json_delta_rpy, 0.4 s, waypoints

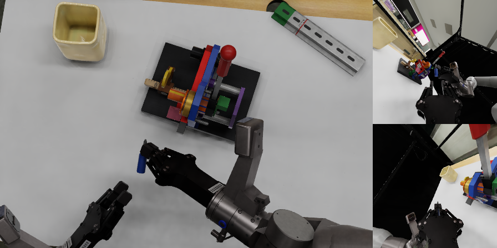R 290 69 174, 49 83 -25, 40 -47 -79, 4. L 218 106 141, 79 -56 25, -48 -31 82, 28. Camera 149 -7 1087, 20 2 -98, 10 -99 0

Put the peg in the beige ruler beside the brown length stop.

{"right": {"position": {"x": 0.0, "y": 0.0, "z": 0.2}, "grip": 0.00}, "left": {"position": {"x": 44.5, "y": -26.2, "z": 14.2}, "rotation": {"roll": -2.3, "pitch": -0.9, "yaw": 0.7}, "grip": 0.39}}
